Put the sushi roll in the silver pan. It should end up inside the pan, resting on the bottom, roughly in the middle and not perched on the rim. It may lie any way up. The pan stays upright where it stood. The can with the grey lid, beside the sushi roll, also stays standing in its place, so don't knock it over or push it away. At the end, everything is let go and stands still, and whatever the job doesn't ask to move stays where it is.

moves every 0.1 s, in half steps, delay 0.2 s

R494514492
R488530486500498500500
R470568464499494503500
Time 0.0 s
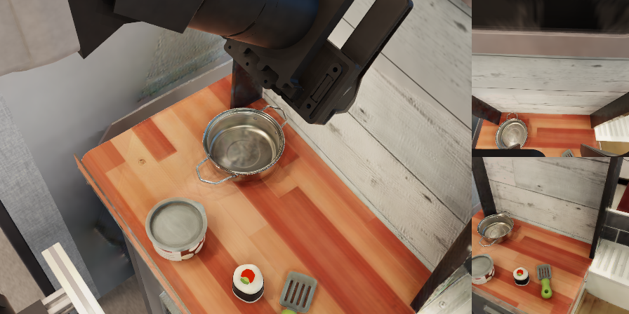C557 R515605335559568544560499420074

R451610444496490506500
R438638431496488509495
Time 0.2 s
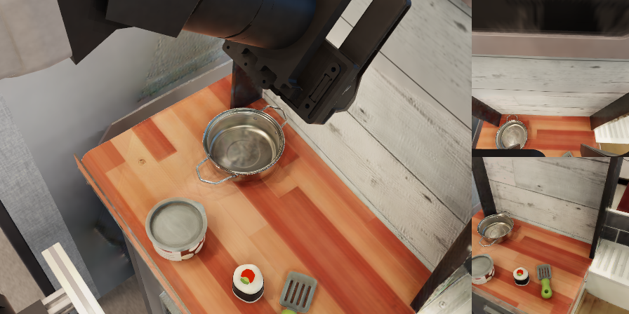C557 R514606333561565545560498420074

R432642433497484508495
R435636439500480504492
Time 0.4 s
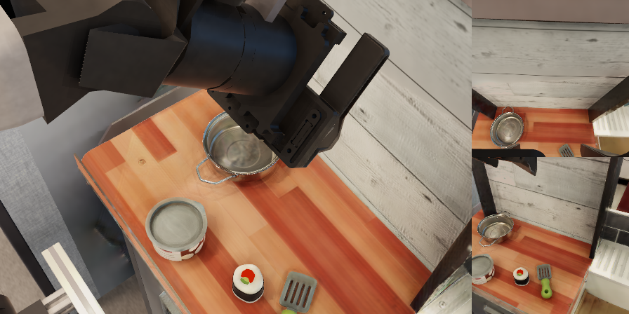C557 R509617326559568543560498420071

R439632441502478504500
R442636449502478504490
